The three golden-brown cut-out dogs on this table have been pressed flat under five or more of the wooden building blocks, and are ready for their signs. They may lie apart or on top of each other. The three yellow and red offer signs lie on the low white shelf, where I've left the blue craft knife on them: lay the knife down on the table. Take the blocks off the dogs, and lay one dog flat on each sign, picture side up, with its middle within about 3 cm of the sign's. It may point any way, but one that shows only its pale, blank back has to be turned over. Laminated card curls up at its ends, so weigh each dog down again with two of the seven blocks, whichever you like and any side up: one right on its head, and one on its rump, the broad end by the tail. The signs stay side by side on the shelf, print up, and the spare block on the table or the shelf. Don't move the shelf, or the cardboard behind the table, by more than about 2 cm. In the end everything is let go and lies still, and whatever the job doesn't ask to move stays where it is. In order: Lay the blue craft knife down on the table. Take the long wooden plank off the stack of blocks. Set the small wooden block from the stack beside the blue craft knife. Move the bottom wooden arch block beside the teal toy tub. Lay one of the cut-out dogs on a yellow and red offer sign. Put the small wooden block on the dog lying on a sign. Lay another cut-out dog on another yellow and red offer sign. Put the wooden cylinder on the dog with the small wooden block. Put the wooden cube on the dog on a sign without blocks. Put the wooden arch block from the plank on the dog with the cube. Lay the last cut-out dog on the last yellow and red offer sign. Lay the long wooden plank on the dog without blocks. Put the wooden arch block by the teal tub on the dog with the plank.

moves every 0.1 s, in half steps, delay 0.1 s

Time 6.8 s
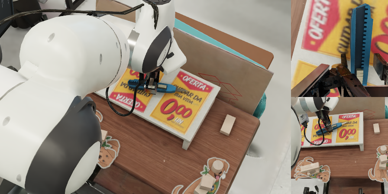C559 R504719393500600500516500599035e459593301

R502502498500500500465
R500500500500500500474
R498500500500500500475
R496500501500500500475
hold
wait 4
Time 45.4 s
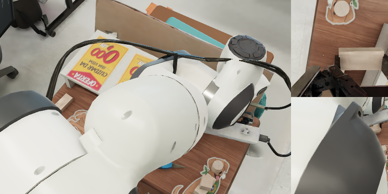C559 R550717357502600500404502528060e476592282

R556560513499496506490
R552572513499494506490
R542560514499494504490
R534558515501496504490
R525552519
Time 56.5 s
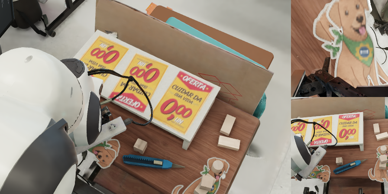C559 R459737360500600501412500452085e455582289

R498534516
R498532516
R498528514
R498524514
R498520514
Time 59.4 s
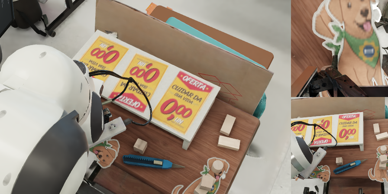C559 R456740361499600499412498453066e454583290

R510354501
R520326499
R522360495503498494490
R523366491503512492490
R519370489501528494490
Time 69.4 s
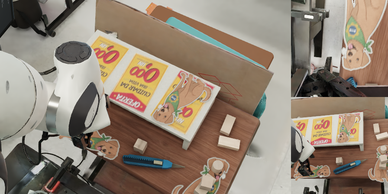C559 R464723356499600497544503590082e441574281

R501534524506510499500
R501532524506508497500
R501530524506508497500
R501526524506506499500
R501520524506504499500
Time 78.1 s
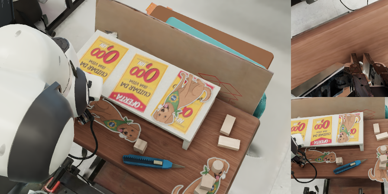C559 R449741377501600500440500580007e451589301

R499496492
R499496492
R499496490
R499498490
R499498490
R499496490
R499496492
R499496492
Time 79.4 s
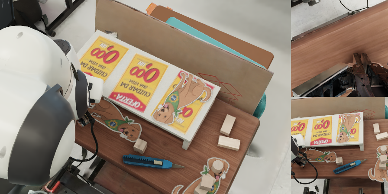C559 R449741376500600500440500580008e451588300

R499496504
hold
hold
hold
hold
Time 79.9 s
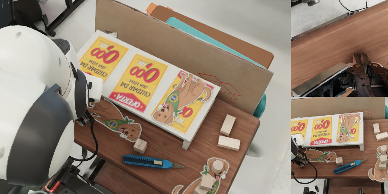C559 R449740376499600501440499580008e451587299

hold
R502478500
R504456499
R532430484498488498540
R562412465497476496540
R584424450497472496540
R595444441497472496536
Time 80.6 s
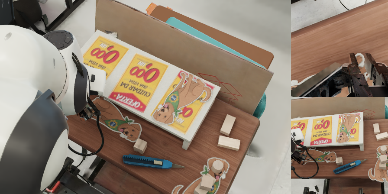C559 R455730375499600501433498574027e451583294

R589466439496474499528
R583482442496474499519
R578490447496474501511
R576492451498474500500
R578492453498474500500
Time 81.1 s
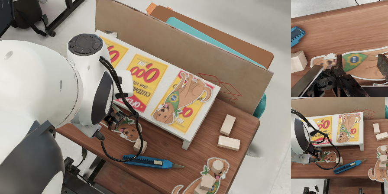C559 R472726366500600501422499562055e453579284

R581492455498474500500
R575490459498476500500
R554492470498482500500
R543492474498484500500
R535494479498486500500
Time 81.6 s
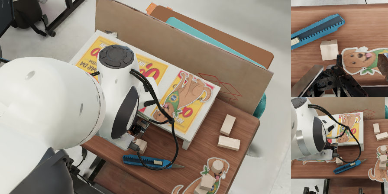C559 R486725359500600501414499551055e456578280

R534492481498488498500
R532494482498490498500
R528494484498492498500
R524494487498492500500
R522494487498492500500
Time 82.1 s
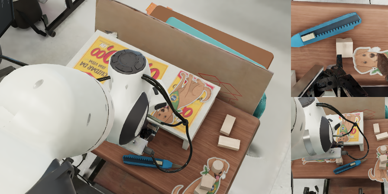C559 R491724356500600501411500545055e457578279

R523494489498494500500
R521494489498494500500
R519494491
R514494496
R508494499
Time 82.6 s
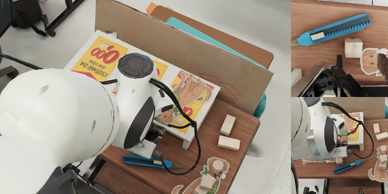C559 R494724354500600501409499542055e458578278

R506494501
R504494501
R504496501
R504496501
R506496501
R506496501
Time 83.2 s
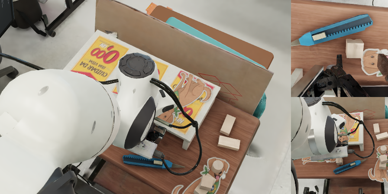C559 R494724354500600501409500542055e458578277

R504498501
hold
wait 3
R500526500500502500500
R498546500500506500500
R498560500500508500500
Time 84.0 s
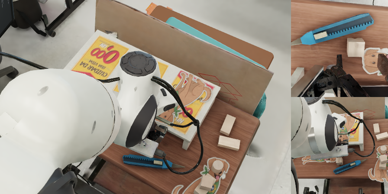C559 R495724353499600500409499542055e459579278

R501566504500508498500
R502562512502506498500
R502554518504504497500
R503546520503502495500
R504540518505502495500
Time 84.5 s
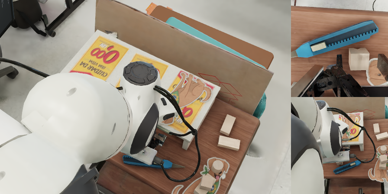C559 R494732352498600498410499544055e463582281

R502536516505502495500
R502534516505504495500
R502534514503504495500
R502530516503502495500
R502524516503502495500
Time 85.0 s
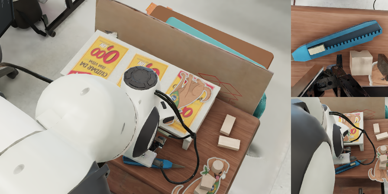C559 R494736352498600498411499545055e465584283

R502520516505502495500
R504516516505502495500
R504514514505502495500
R502514512503502495500
R499514510
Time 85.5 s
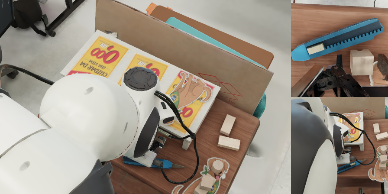C559 R495737353499600499411500546055e466585284

R499512508502500498460
R501506506502500500460
R502502502502500500460
R502498500500500500460
R502496498500500500465
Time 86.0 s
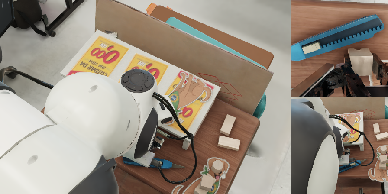C559 R494739354500600500411500546030e466586285

R500498498500500500470
R499498496500500500470
R499498496500500500470
R499498496
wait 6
R499478496
R499456496
R500414498
R500378498
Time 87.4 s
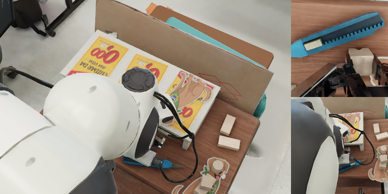C559 R496736355501600502411500546030e464584283

R511356505
R522348513
R536386527494496501490
R548426544494496503490
R550464554497498506490
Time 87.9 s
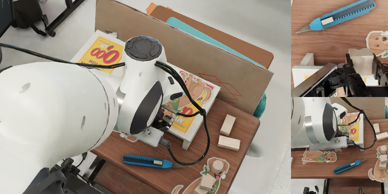C559 R502713359504600501412503547030e456577277

R534490546497498510490
R530512544497498510490
R528522541497496510490
R527524539497496508490
R525524537495496507490
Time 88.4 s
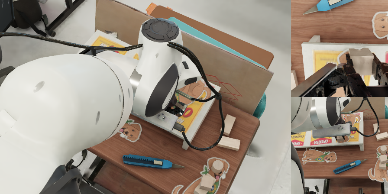C559 R509712366503600502412501548030e460579279

R523520533495496507490
R514514528495496505490
R507516521495496505490
R502518514494496503490
R499522510494496503490
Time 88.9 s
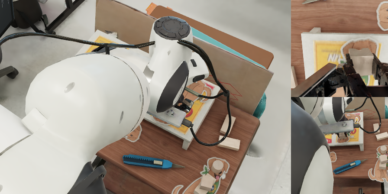C559 R512714369501600502412500547030e464583281

R499524508494496503490
R499520510496496503490
R500514512
R500510512
R500506514
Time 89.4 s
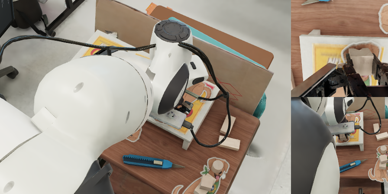C559 R512717368501600501411500546030e465584282

R500504514
R500504512498498502525
R499504506498498502525
R500504500496500503525
R499502496498500502519
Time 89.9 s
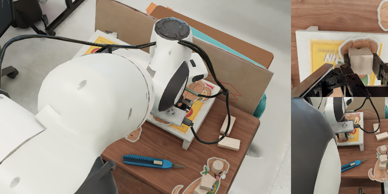C559 R512718370501600501411500546045e466585283

R499500496498500500511
hold
hold
hold
hold
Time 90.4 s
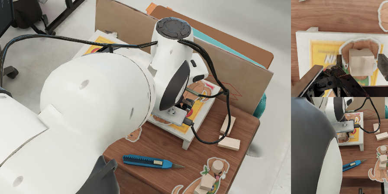C559 R512718370500600500411500546055e465584283

hold
R499470496
R497442496
R477436477509500495500
R452440458521502491500
R433454438527504488500
R422478418532506484460
R421496406534506481460
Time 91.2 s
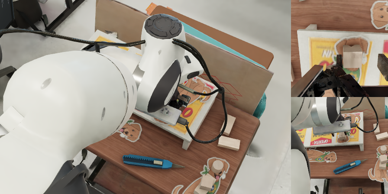C559 R507709368505599509411500546053e457578278

R420508400534506479460
R438506416526506484460
R457528439528506484468
R475550465532506482477
R481564480534506481486
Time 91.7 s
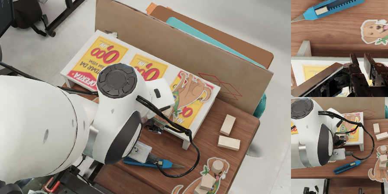C559 R498713357516595526412502547008e448574275

R485580506536506485495e505552626
R488594530542506484500e512580664
R495600541542506482500e519604683
R503590534534504483500e518600663
R513584524521506489498
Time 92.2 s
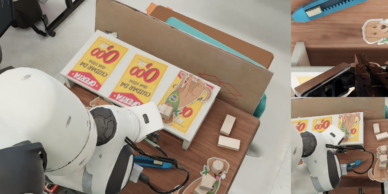C559 R496725360524587543413500549002e450580289

R521566523511504492498
R528544526509506495498
R526530527510506497498
R517522522510504499498
R512518515508502499498
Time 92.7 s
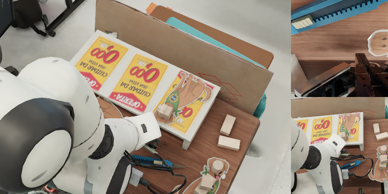C559 R498735364526586544413501549002e453591303

R513516508508504499498
R513514506508504499498
R509516509508504499498
R509516509508504499498
R509512507508504499498
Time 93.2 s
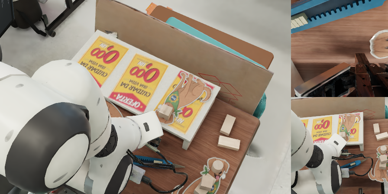C559 R500738366526586544413501549002e457594303

R508508503508504499498
R508502499508504499498
R508500497508504499498
R506498497508504499498
R506498497508504499498
